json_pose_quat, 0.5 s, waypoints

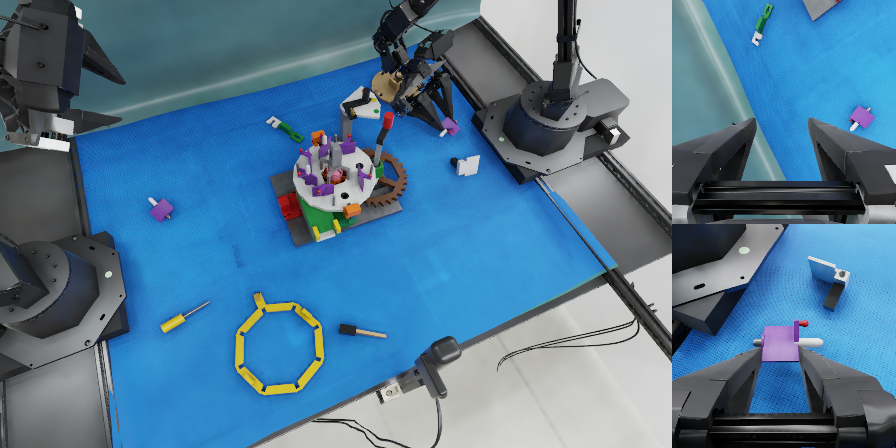R 101 -309 38, -80 -36 -49, -39 92 -4, 27. L 96 245 297, 24 -53 -81, -74 44 -51, 39. Camera -331 135 646, 42 -20 -89, -39 -92 2
{"right": {"position": [0.101, -0.309, 0.038], "rotation": [0.492, 0.163, -0.847, 0.117], "gripper": 0.027}, "left": {"position": [0.096, 0.245, 0.297], "rotation": [0.012, 0.430, -0.850, 0.305], "gripper": 0.039}}

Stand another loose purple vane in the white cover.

{"right": {"position": [0.112, -0.240, 0.180], "rotation": [0.342, 0.158, -0.923, -0.071], "gripper": 0.000}, "left": {"position": [0.091, 0.226, 0.325], "rotation": [0.141, 0.639, -0.703, 0.279], "gripper": 0.040}}
